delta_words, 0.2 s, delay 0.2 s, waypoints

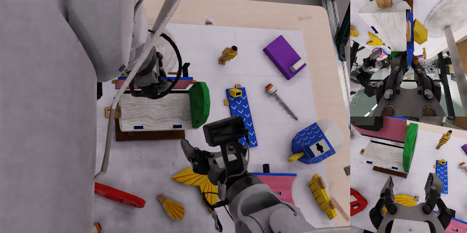R 273 766 198, -27 56 79, 94 -3 35, 89. L 169 716 286, 50 86 5, -9 0 100, 7. Camera 852, 26 92 28, 96 -27 0

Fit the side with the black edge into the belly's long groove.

R open 1 L down 8 near 2 tipaway 0 close 7
